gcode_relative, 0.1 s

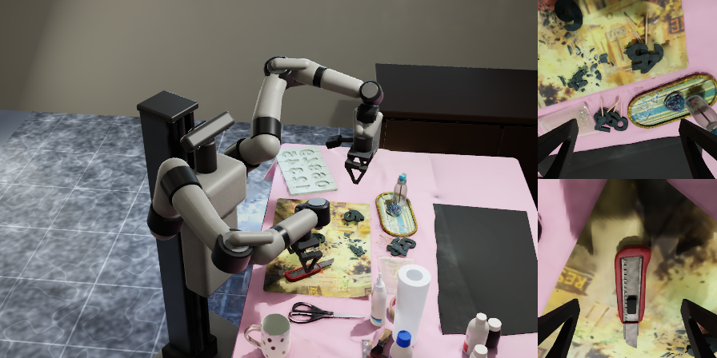R 281 93 67, 0 -1 -100, -89 46 0, 89. L 299 392 211, 0 1 -100, -22 98 0, 89. Base. Camera 1005 -1074 1285, -48 67 -56, 81 58 0

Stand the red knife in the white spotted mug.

T1 G91 G1 X0.0 Y0.0 Z0.0 A0.0 B0.0 C0.0 S86.7
